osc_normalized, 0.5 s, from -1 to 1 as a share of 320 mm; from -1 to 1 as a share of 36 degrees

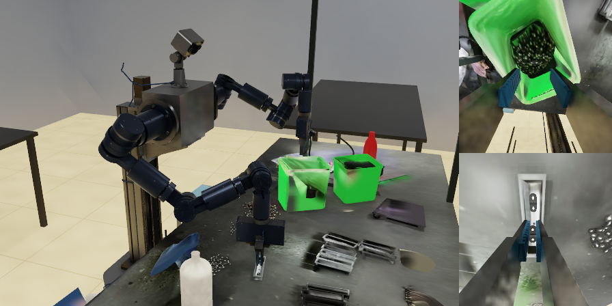R 525 -288 40, 0 1 -100, -98 -22 0, 8. L 519 271 262, 1 0 -100, 12 -99 1, 41. Base. Camera 940 -1519 911, -37 86 -34, 92 39 0

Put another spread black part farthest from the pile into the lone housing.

[-0.002, 0.002, -0.013, 0.003, 0.003, 0.003, 0.59, 0.000, 0.000, 0.000, 0.000, 0.000, 0.000, 0.13, 0.000, 0.000, 0.000]
